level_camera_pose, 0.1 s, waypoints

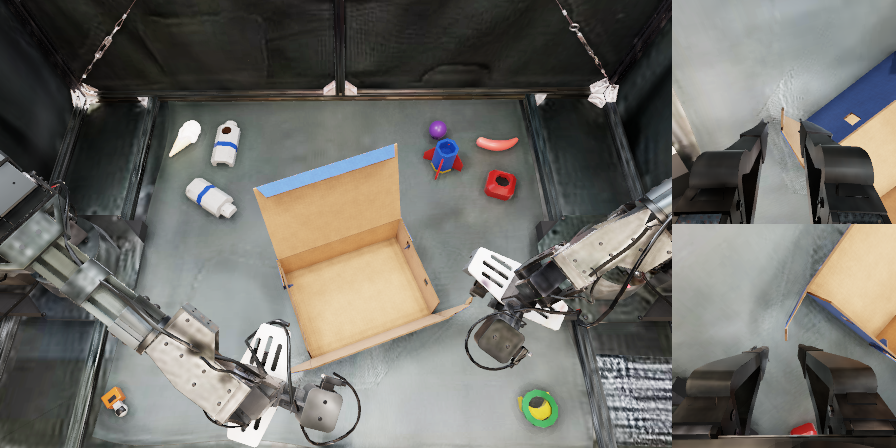R 224 722 215, -20 97 11, -81 -23 54, 24. L -112 725 98, 8 97 21, 27 -23 94, 23. Camera 828, -2 90 43, 100 2 0
R556680304480597511419477554024 L472681275508597521527477594023

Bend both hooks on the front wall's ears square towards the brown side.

R556681305480597512419477555024 L471682274507597522528477593022
